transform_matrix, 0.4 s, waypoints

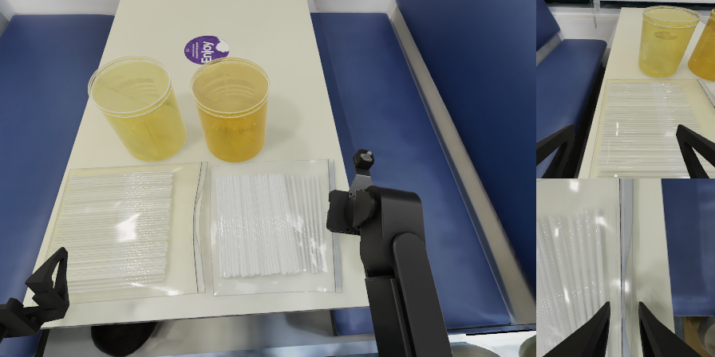R 525 -245 30, 33 12 -94, -13 -98 -17, 27. L 444 235 133, 93 1 -37, 2 -100 2, 99. Camera 325 -78 547, 49 -6 -87, -7 -100 4
right matrix: 0.937 -0.126 0.327 0.525 -0.172 -0.978 0.118 -0.245 0.305 -0.167 -0.938 0.030; gripper: 0.027
left matrix: 0.367 0.019 0.930 0.444 0.029 -1.000 0.009 0.235 0.930 0.023 -0.368 0.133; gripper: 0.099

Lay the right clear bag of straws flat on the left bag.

right matrix: 0.938 -0.123 0.324 0.523 -0.172 -0.977 0.125 -0.243 0.302 -0.173 -0.938 0.015; gripper: 0.028
left matrix: 0.367 0.019 0.930 0.445 0.029 -1.000 0.009 0.234 0.930 0.023 -0.368 0.131
